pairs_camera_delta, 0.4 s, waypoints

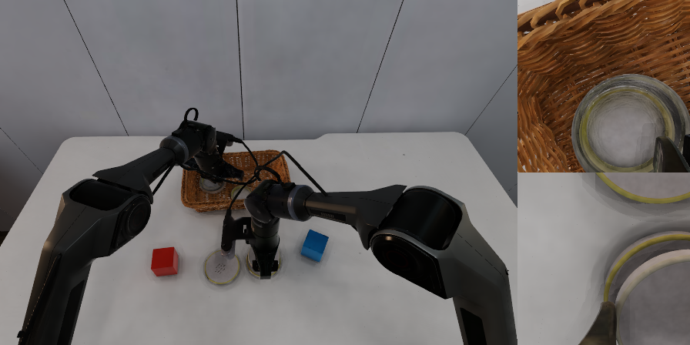R 11 195 685, 0 65 76, -1 -76 65, 76. L -114 19 804, 7 44 89, 96 23 -18, 10. Camera 688, 0 -64 -77

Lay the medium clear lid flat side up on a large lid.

R: position x=+0 y=+7 z=+7 rotation rx=+0.4 ry=-0.2 rz=+0.4 grip=-11 | L: position x=+1 y=+10 z=+16 rotation rx=+0.5 ry=-0.1 rz=+0.0 grip=-1
